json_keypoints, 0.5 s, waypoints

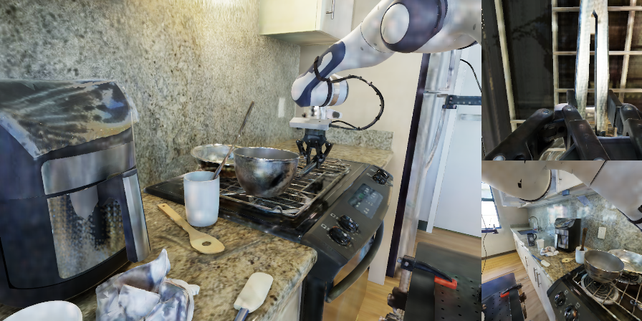R 557 -489 65, -2 1 -100, 100 -1 -2, 34. Camera 209 551 355, 52 -81 -25, -84 -55 2
{"arm": {"points": [559.2, -489.5, 185.2, 530.2, -488.5, 65.7, 583.8, -489.1, 64.7]}}

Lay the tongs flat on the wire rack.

{"arm": {"points": [562.9, -490.7, 175.4, 552.4, -485.4, 55.6, 572.5, -485.6, 55.5]}}
